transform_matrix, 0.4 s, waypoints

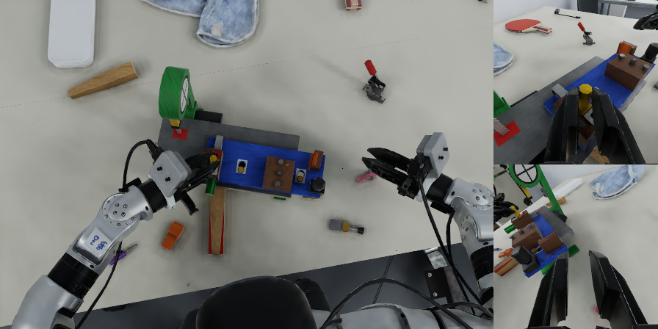R 260 -245 111, 68 71 -20, 61 -69 -38, 17. L 307 17 124, 38 -89 -26, -92 -40 -1, 11. Camera 81 8 926, 25 -5 -97, -21 -98 0
right matrix: 0.411 0.610 0.678 0.260 -0.136 -0.694 0.707 -0.245 0.901 -0.383 -0.202 0.111; gripper: 0.017
left matrix: 0.097 -0.918 0.384 0.307 -0.238 -0.396 -0.887 0.017 0.966 -0.005 -0.257 0.124; gripper: 0.011

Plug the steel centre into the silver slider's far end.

right matrix: 0.284 0.831 0.479 0.244 0.158 -0.533 0.831 -0.224 0.946 -0.160 -0.283 0.088; gripper: 0.019
left matrix: 0.100 -0.915 0.390 0.302 -0.232 -0.403 -0.886 0.027 0.968 -0.001 -0.252 0.124; gripper: 0.029
